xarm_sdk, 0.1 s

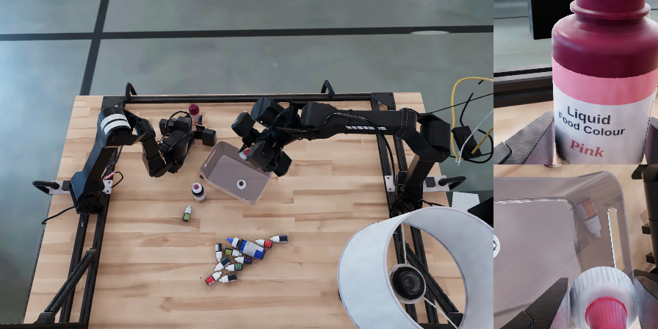R 86 0 180, 0 64 -76, 50 66 56, 27. L 294 172 31, 95 -25 -19, -26 -97 0, 35. Camera -320 -24 1027, 40 2 -91, 0 -100 -2
right.set_servo_cartesian([86.2, -0.1, 180.5, 143.9, -18.9, 155.9])
right.set_gripper_position(285)
left.set_servo_cartesian([294.3, 172.1, 31.4, 179.2, -78.9, -14.2])
left.set_gripper_position(375)

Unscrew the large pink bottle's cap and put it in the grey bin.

right.set_servo_cartesian([90.7, 18.5, 155.4, 148.2, -17.7, 152.7])
right.set_gripper_position(0)
left.set_servo_cartesian([294.3, 172.1, 31.5, 179.3, -78.9, -14.3])
left.set_gripper_position(0)
